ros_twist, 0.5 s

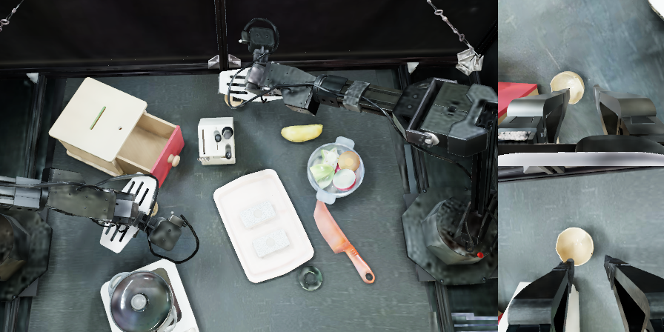R 323 -45 69, 41 20 -89, 1 -98 -22, 25. L 60 178 40, 19 -10 -98, -85 48 -21, 26. Camera -215 -23 1007, 36 -2 -93, -4 -100 1

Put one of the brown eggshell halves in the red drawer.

right_twist: {linear: {x: 0.001, y: 0.000, z: 0.000}, angular: {x: 0.00, y: 0.00, z: 0.00}}
right_gripper: {position: 0.024}
left_twist: {linear: {x: 0.001, y: -0.001, z: -0.021}, angular: {x: 0.00, y: 0.00, z: 0.00}}
left_gripper: {position: 0.025}
